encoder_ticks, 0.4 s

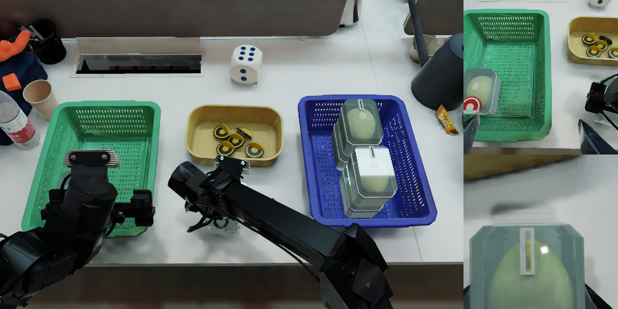R joints 52 127 107 -58 24 64, 349 24 60, 39 -12 -91, -26 -97 2, 88. L joints -34 58 66 -54 -26 -24, 278 215 263, 74 1 -68, 2 -100 0, 88. Camera -1 4 872, 51 1 -86, 2 -100 0
2641,3495,3260,1384,2317,2779,88,1663,2712,2804,1437,1752,1777,88

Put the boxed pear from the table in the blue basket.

2638,3499,3248,1399,2312,2772,63,1663,2712,2804,1437,1752,1777,88
